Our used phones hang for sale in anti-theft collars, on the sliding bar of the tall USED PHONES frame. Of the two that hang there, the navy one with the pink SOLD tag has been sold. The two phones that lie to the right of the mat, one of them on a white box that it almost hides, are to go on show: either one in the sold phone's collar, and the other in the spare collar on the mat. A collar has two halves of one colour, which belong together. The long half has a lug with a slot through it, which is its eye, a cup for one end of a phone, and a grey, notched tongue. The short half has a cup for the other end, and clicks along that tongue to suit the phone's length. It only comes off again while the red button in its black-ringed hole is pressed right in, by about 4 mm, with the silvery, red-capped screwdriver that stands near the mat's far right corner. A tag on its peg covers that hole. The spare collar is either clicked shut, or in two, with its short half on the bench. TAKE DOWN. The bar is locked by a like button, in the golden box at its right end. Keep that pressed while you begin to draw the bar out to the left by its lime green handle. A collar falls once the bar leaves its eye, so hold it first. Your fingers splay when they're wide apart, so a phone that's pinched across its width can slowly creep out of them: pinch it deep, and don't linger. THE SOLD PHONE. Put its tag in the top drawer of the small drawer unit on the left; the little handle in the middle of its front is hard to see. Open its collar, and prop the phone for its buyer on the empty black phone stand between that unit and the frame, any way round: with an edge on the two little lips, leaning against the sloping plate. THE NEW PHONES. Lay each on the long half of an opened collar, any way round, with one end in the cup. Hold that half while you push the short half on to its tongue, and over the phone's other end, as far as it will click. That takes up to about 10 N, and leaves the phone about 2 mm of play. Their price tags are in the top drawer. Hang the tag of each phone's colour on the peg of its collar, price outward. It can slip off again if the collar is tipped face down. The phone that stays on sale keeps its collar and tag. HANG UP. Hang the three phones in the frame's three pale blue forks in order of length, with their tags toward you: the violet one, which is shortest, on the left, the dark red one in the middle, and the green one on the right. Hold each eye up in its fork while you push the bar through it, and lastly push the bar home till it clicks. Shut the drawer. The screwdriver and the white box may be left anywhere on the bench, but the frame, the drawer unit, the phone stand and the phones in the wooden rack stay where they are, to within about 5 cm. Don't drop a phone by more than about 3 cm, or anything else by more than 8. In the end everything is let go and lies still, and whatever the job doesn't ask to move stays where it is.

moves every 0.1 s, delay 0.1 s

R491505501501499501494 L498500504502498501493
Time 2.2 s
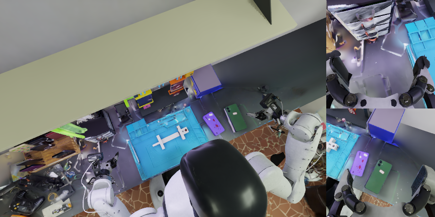C575 R616742325438555556566498575121e648745218 L423768265484558580598501520120e483757154

R483511501501498502495 L496501507504497501493
R470517501502497503488e495499489 L492502515509493501477
R463521502502497504491e494500487 L487504521512490503481
R451532499502494505481 L488505525514489502470
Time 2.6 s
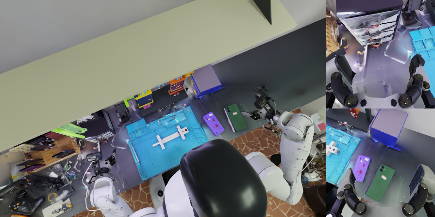C575 R608746326435552556564497576110e645747216 L419768269475549583596502527102e487758157

R441536501503493506485 L488504525514489502479
R434536502504493508477 L492504519510492501481
R432535503504493509485 L496504512506496500491
R432536503504494509478e463521500 L497502505503498500500
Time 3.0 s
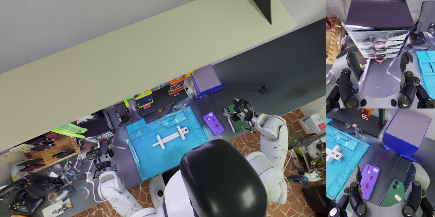C575 R586762327428545553558497581085e634755214 L414768276463534586592500540073e495761164

R433536503504494508485e469516501 L499501502
R434537500503493508477
R435536502503493508484
R445530503502494507483e485509511
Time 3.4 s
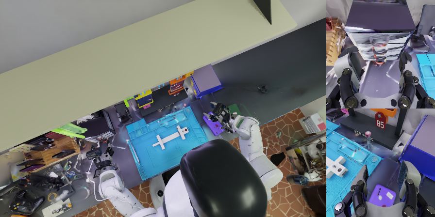C575 R560777329420534549551497586058e620763215 L414768277462532586591499541071e495761165

R454523502502495506490e502504513
R467520500502496503490
R474516500501497503494
R487508501e508500508
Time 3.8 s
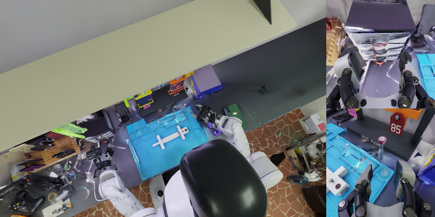C575 R542786329415526545546498589041e616765219 L414768277461532586591499541071e495761165

R495502500e512498506
R499501498
R499501498
hold
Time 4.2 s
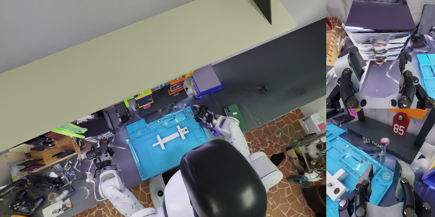C575 R541787330414525545546498589040e618765220 L414768277461532586591499541071e495762165

hold
R495504502 L497501506
R491507505 L495502512
R484511510e502504516 L492503520
R479513513e500505521 L490504524
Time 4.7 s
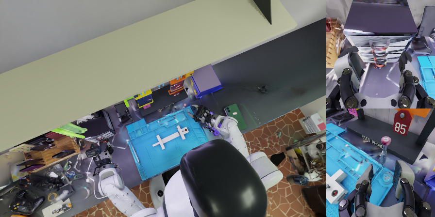C575 R537790332414525545546498589040e617766223 L412769281461532586591499541071e493763168

R479512510 L492502518
R482507509 L496501509
R489502507 L498501503499500500460
R494500504 L499500501500501500460
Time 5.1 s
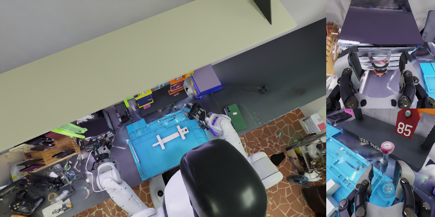C575 R531793335414526544545498589040e616768228 L409770286461533586591499541058e489764173

R498499502500500500460 L500500500500501500469
R499499501500500500460e504499503 L500500500500500500486
R499499501500500500474e504499503 L500500500500500500486
R501500502500500499487 L500500500500500500486
